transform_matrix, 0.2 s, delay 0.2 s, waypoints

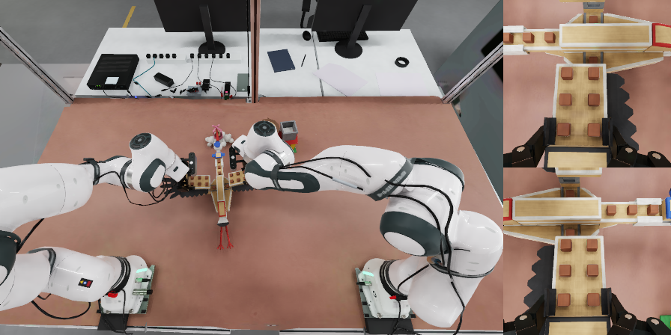R 404 36 150, -2 20 -98, 99 12 0, 71. L 373 285 150, 3 -18 -98, -99 -13 -1, 71. Camera 1 -1 1046, 44 1 -90, 1 -100 -1
right matrix: -0.116 0.993 -0.025 0.404 0.973 0.119 0.200 0.036 0.201 -0.001 -0.980 0.150; gripper: 0.071
left matrix: 0.124 -0.992 0.031 0.373 -0.975 -0.127 -0.180 0.285 0.182 -0.008 -0.983 0.150; gripper: 0.071

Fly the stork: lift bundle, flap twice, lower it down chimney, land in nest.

right matrix: -0.123 0.992 -0.016 0.400 0.972 0.124 0.198 0.036 0.198 0.009 -0.980 0.153; gripper: 0.031
left matrix: 0.124 -0.992 0.036 0.371 -0.973 -0.129 -0.190 0.284 0.193 -0.012 -0.981 0.152; gripper: 0.031
